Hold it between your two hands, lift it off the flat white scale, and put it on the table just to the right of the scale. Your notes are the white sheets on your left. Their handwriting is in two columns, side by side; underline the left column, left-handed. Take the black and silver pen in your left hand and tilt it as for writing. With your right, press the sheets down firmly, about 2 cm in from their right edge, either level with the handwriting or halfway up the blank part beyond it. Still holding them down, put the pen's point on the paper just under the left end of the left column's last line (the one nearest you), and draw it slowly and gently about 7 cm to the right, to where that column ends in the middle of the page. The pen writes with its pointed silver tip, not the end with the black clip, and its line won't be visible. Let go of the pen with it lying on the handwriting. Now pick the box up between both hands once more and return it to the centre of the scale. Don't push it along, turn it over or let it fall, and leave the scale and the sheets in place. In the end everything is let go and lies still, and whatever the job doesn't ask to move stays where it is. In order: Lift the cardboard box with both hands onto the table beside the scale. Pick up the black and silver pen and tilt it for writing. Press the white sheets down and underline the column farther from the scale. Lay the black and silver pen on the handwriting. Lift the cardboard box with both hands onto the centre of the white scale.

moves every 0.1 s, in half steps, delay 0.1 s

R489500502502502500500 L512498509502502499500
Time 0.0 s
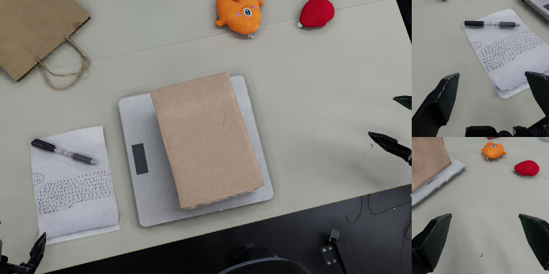C576 R578674306430547554564508576082e592654239 L418687259517557581598500480082e446658193

R479500503 L524494518504504499500
R456500504505504503500 L545488534509508496500
R441496506509506504500 L561484546512510495500
R441496504509506504500 L559484543512510495500
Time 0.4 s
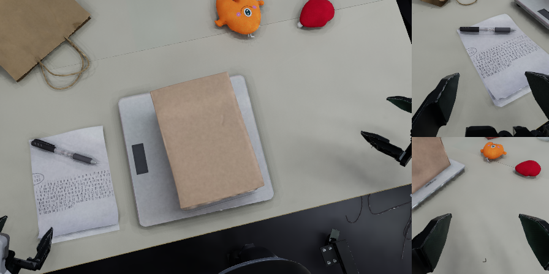C576 R574675307431546556566508575082e592656238 L422686263519554582597500477082e447659193

R441492504511506505500 L563484544512512495500
R441492504511508505500 L567484547512512493500
R437496503509508504500 L568484550512512493500
R435496505510508502500 L571484548512512493500
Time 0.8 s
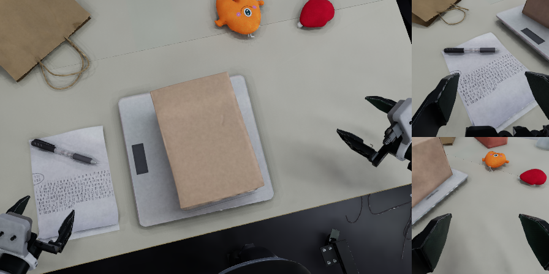C576 R563675308433540563570506571082e589662235 L434682272527547584595499470082e448662196

R431500504509506504500 L573484549512512493500
R432498502509506504500 L571486546512512493500
R432498502509506504500 L571486548512512495500
R430498501510506502500 L573486549512514495500
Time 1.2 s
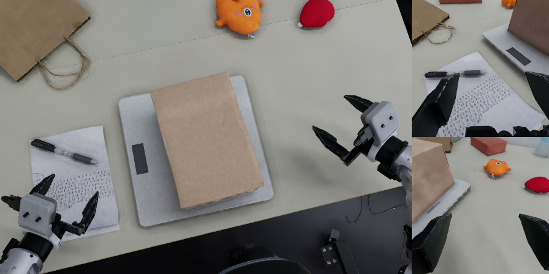C576 R553675309436535569574504567082e585667234 L445680280533539586593499464082e449666200

R432498502510504502500 L571486546512514495500
R438500501508504502500 L564488540510512494500
R447500499506504501500 L555492534507510496500
R455500499506502501500 L546492530507508498500
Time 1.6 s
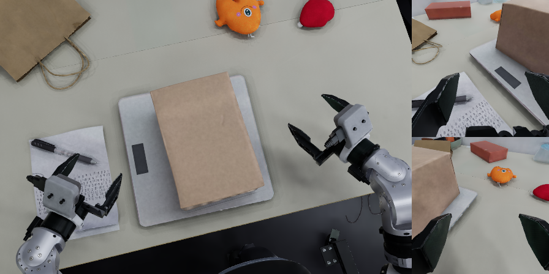C576 R543675310438531573577504564082e580672235 L455677288540532586591498458082e450668205

R461498499506502499500 L539494524505508497500
R467498498 L535494519505506497500
R472496497506500501500 L527494515504506499500
R476496498 L524496512
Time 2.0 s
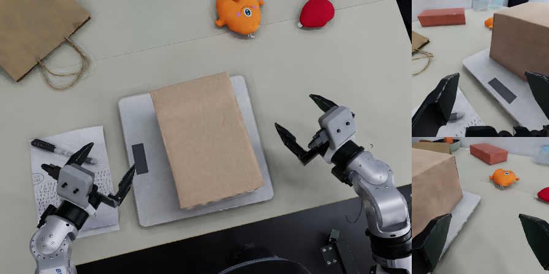C576 R539676310440530574578503562082e577674235 L460676291543529585590497456082e451670208

R476494498 L521494513504504499500
R476492498506498501500 L521494513504504499500
R476494498 L521492513504504499500
R476494498506500501500 L520494511504504499500
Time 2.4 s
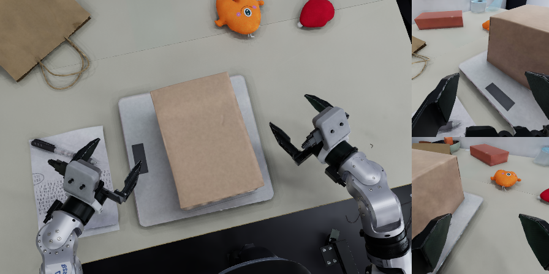C576 R537677310441529575579503561082e576674235 L463676293544528585589498455082e452670210

R480492497 L517496508
R484492496 L513496505
R488490497 L509494504
R488492497 L507494504
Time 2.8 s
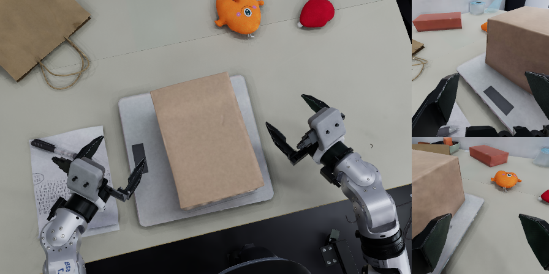C576 R536676311441528576579502561082e575675235 L464676293545527585589498454082e452671211

R488492497 L507494504
R488492497 L507496504
R491494496 L506498501
R494496499 L504498501
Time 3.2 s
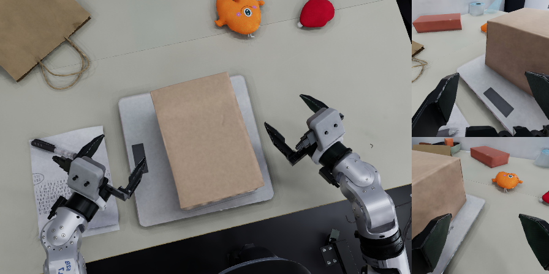C576 R535676310441527576579502561082e575675235 L464675294545526585589498454082e452671211

R496498499
hold
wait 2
R490500500 L509500504
R478498499 L518500509
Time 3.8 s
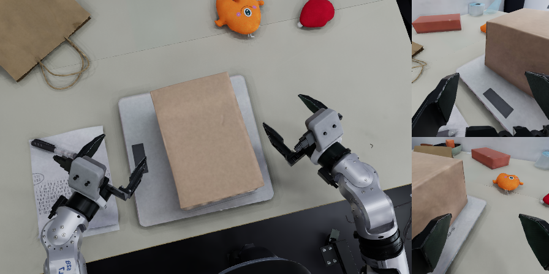C576 R534675310440527576579502562082e574675236 L465675294545526585588498453082e453671211

R460500494 L533500516
R451502490 L541502518
R451504488 L541502516
R458504488 L538504511
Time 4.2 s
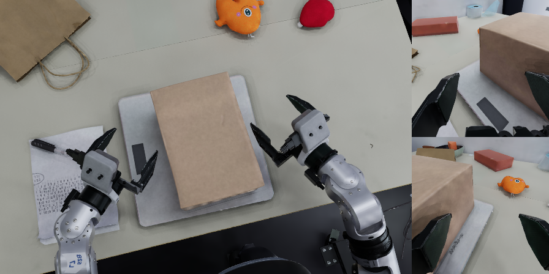C576 R526675309440526576579502562082e571677237 L471675297546525585588498453082e454672214

R469504490 L529504507
R474504489 L522504503
R478502490498494501500 L518502500
R478500488498492501500 L516500500
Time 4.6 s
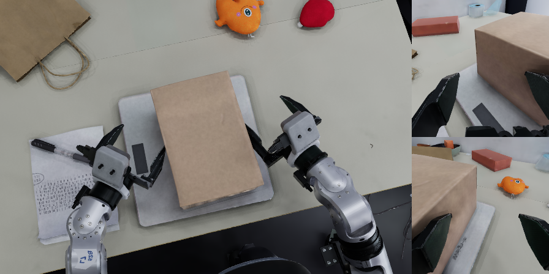C576 R525675310444526579582499558081e569678238 L473675299542526587590500456082e455673216

R480490489498492501500 L515488498
R480478489497492503500 L515476498499506498500
R482462489497490503500 L517458496500508498500
R480448489499490506500 L519442497503508497500
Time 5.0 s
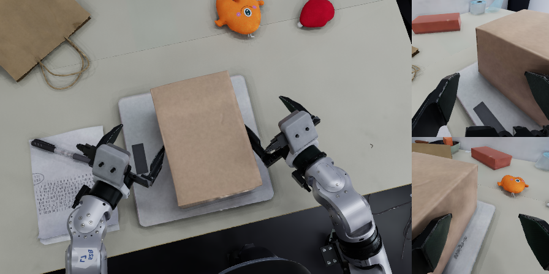C576 R525673309445529578581499558081e568677240 L472674299541530586590500457081e455672217

R480452489501490506500 L521444499505508495500
R481468487499490506500 L519458497503508495500
R481482487499490506500 L519474497503508495500
R478488488501490506500 L519478497505508497500
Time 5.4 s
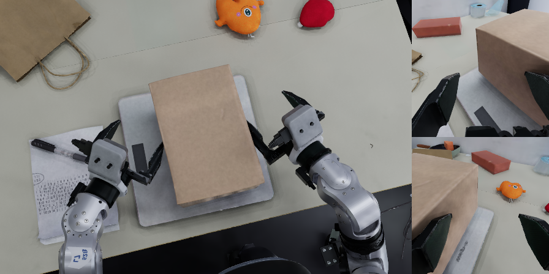C576 R525668309445529578581499558081e567677244 L473668299541530586590499457081e453671220

R480490491501490506500 L519482498505508497500
R478490490501490506500 L519484498505510497500
R480490491501490506500 L519484498505510495500
R478490490501490504500 L519486498505510495500
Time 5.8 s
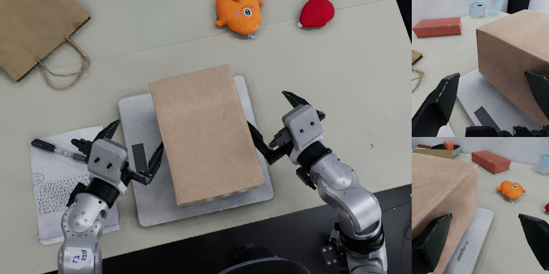C576 R525668309445529578582500558081e566677245 L473667299541530586590500457081e453671220

R480490491503490505500 L517488498505508495500
R483494492501492504500 L515492498503508497500
R483496492501492504500 L515494498503508497500
R484498490500492502500 L515494498501506496500
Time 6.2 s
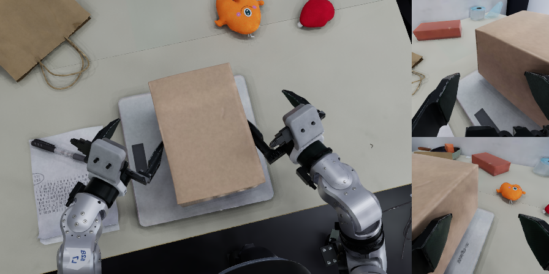C576 R525667310445528578582500558080e566677245 L473666299541528586590500457081e453671220

R483498492500492502500 L515494498501506496500
R484498490500492502500 L515496498501506496500
R483498492500492502500 L515496498502506499500
R483496492500492502500 L515494498502506499500
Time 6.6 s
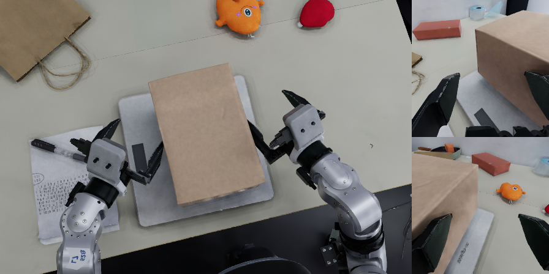C576 R525667309445528578582500558080e566677245 L473666299541529586590500457081e453671220

R483498492500492502500 L515494498502506499500
R483498492499492504500 L515494498503506497500
R483498492499492504500 L515494498503506497500
R484498490499492504500 L515496498503506497500
R496498493500492502500 L525496500500506498500
R505498495500492502500 L536496503500506498500
R533498502499492504500 L560496508500506498500
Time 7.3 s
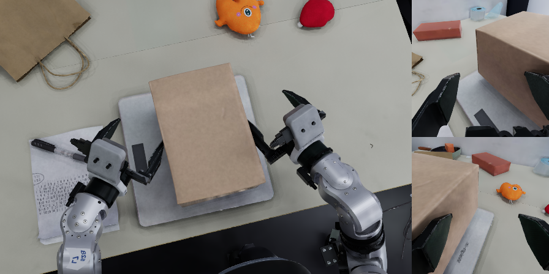C576 R526667309444529578581499558080e568676244 L474666299541528587590500457081e454671221

R553498509499494504500 L582498512500508498500
R567498514499494506500 L596500513500508498500
R570494515501494506500 L598500514500508500500
R563494513501494506500 L590502512500508500500
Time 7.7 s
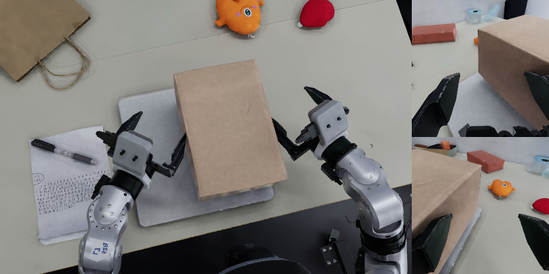C576 R537667311444529578581499558080e574674242 L484665302541527587590499457081e459673226

R563492513501494506500 L590502512500508500500
R567494514501494506500 L594504511500506500500
R563494513501494504500 L592502510498508500500
R565494514503494505500 L594504511498508500500
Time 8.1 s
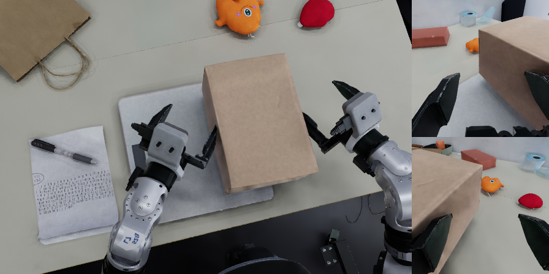C576 R549667314444529577581500559080e580670240 L497665305541527587591500458080e466674232

R568492515503496505500 L596504511498508500500
R568492515503496503500 L595504509498510500500
R571492513 L597506509500510500500
R575496514 L600506510500510500500
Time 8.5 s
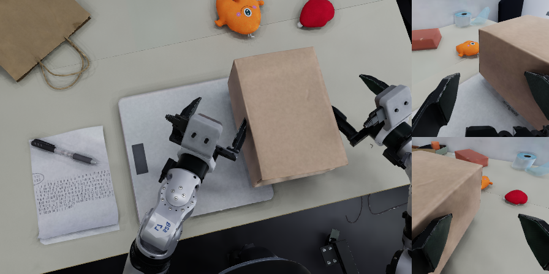C576 R561668317443528577581501559080e584667239 L509666308541528587591500458080e475674237

R561496511 L589504507500508498500
R551508508 L577512504502508499500
R543516509 L569522503502508499500
R532528506 L558532500502508499500
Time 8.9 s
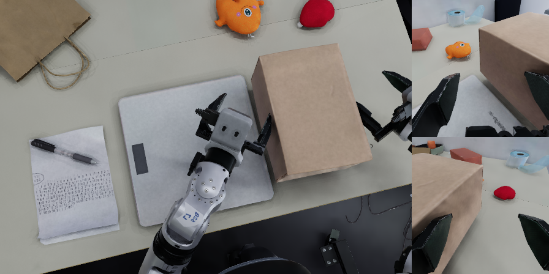C576 R572670319443528577581502559080e586664241 L519669311541529587590500457080e481674239

R516534502 L542538496502508499500
R504532499 L531530493502508499500
R500524498 L529520493505508497500
R500520498 L527514492505508497500
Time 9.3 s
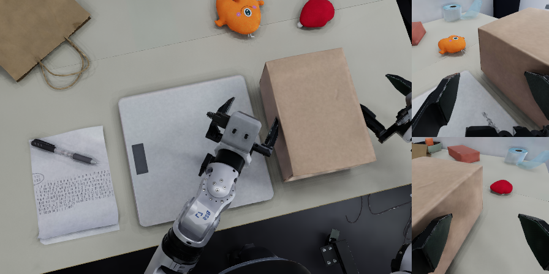C576 R575675320442527577580501559080e585665241 L523676311541530586590500457080e482675237

R500516498 L527510492503508497500
R499514498 L524508494502508499500
R498512500 L524506494503508497500
R498514500 L525508492503508497500
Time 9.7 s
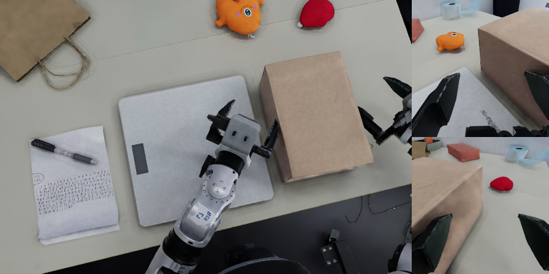C576 R575679320443526578581501559080e584666242 L523679312541529586590500457080e482676235

R499512498 L525508492502508499500
R499508498 L523508491502508500500
R497506497 L521510491500506500500
R497506497 L521510489498506501500
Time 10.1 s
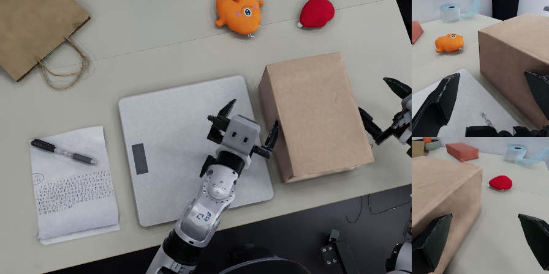C576 R576680320443526578581500559080e584666242 L523680312542526587590500456080e482676235

R497504497 L521510491498506501500
R497504495 L521510489498506501500
R497504495 L521510489498506501500
R497504495 L521510489498506501500
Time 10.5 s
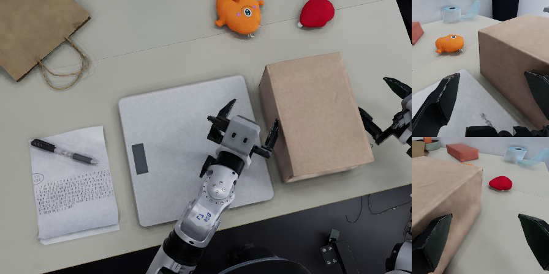C576 R576680320443525578581500559080e584666242 L523680312542525587590500457080e482676234

R497504495 L521510489496506501500
R497504495 L521510489496506501500
R497504495 L521510489496506501500
R497504495 L521510489496506501500
R497504495 L521510489496506501500
R497504495 L521510489496506501500
R497504495 L521510489496506501500
R497504495 L521510489496506501500
R503504497496498501460 L515510487496506501469
R509506498496498501460 L510510486496506501469
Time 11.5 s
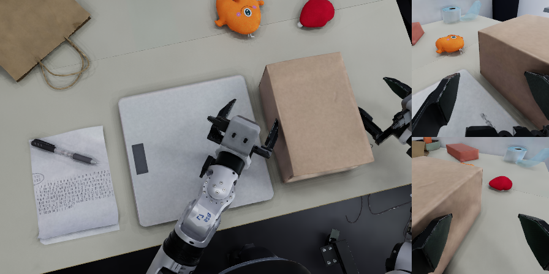C576 R574680320440526576579501562067e584666242 L524680311544525586589499455069e481676234

R528500505496504501460 L483508486495500503480
R550496508496508499460 L458510488495494503500
R553472503493506494465 L433514490493486502500
R552454496492504492482 L420512491489478502500
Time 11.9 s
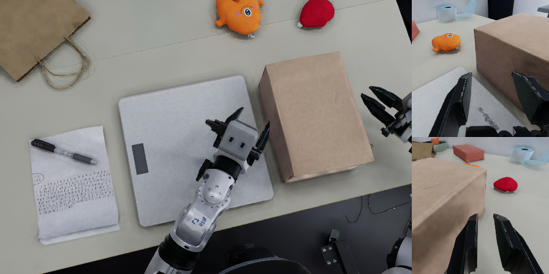C576 R575679320438526574577502564009e584664244 L522680309545526585589498454049e480677233

R528440488490502491500 L411512495487470501500
R502436482490496491500 L406512496484466500500
R494448484491496494500 L424514498485470501500
R478460482493496494500 L422516497485470501500
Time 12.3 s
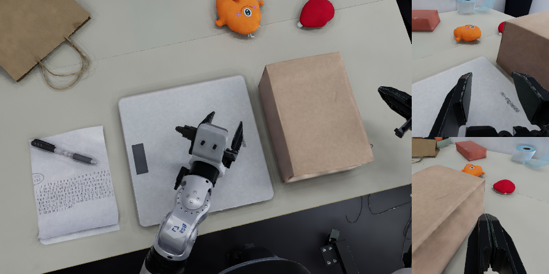C576 R577670318436533570574501567000e588659244 L509680308533530589594494467049e477678229

R458472477493496494500 L417518496484466500500
R462478480496496493500 L427516496485470501500
R455486481496496493500 L431516495485472501500
R451494480496498493500 L429520495484472500500
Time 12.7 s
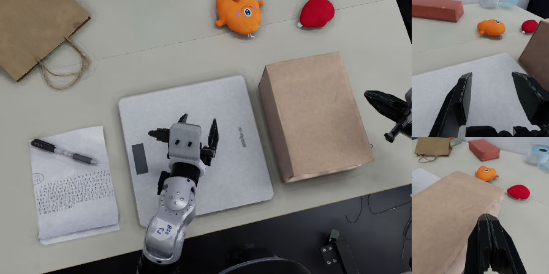C576 R568666314432537564569502572000e590658242 L497680309519535592598491483049e478679228

R444498478496496493500 L427520495484470498500
R442502477496494493500 L425518494484470500500
R440504477494494492500 L425516494484468500500
R442504477494494492500 L428516493484470500500
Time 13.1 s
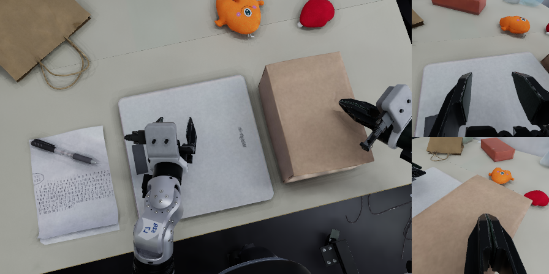C576 R556665309429539558564502577000e589660241 L485681308505541591599487500049e478678229

R440504477494494490500 L426518492484470500500
R440506477494496490500 L424516492484470500500
R442508477494496490500 L428518493482470500500
R441510479494496492500 L428522491480470497500
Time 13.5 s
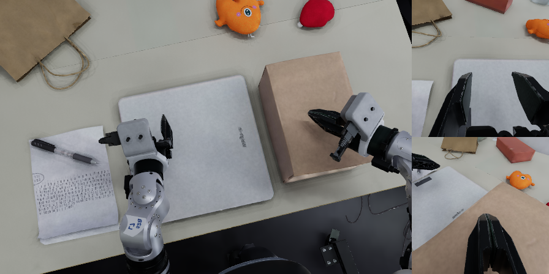C576 R542664304425543551557501582000e587661244 L473681308491546589597486517049e479677232

R439512479492494490500 L426524490480470499500
R441512479492496490500 L427524488480470499500
R447514481492496490500 L422524489480470499500
R449516481492496490500 L415524487478466499500
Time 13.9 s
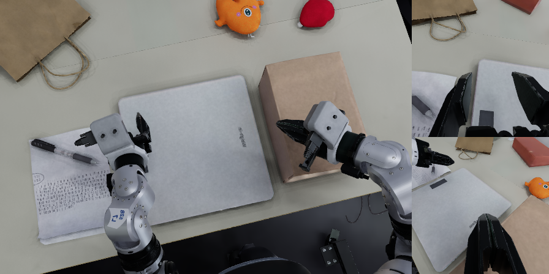C576 R528664300423545544550501587000e582663250 L461681308479552583593484534049e478675236

R466516489494500490500 L429522487480472499500
R479516493494502492500 L425522486479470501500
R490514500494504492500e497492512 L419522486477468501500
R495510503496506493500e506486508 L429520489479472501500
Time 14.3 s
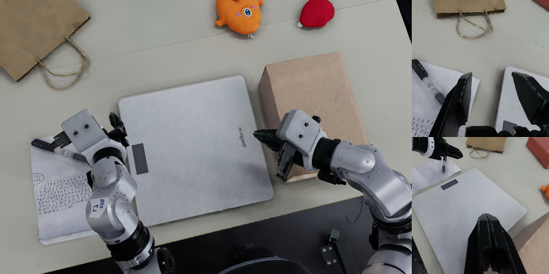C576 R520665296422548539545501589000e577664255 L449682308467558574585484551049e477672241

R505510505495506495500 L428522484480470499500
R511508513496508499500 L424520483480468499500
R515506516499510498500 L435516486481472502500
R517508516499510498500 L445520480479470501500
